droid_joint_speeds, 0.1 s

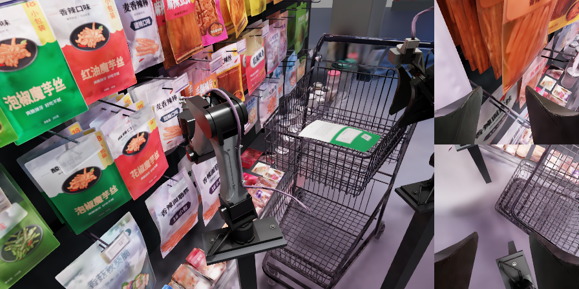R joints 101 55 81 -70 23 21, 14 -96 1058, 26 72 -65, 94 -35 0, 59. L joints 18 93 30 62 25 0, 427 372 901, 99 -13 -2, -13 -99 1, 50. Camera -478 394 1431, 81 -8 -58, -18 -98 -12

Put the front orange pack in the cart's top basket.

[0.00, 0.00, 0.00, 0.00, 0.00, 0.00, 0.31, -0.03, 0.03, 0.03, 0.01, -0.02, 0.00, 0.43]
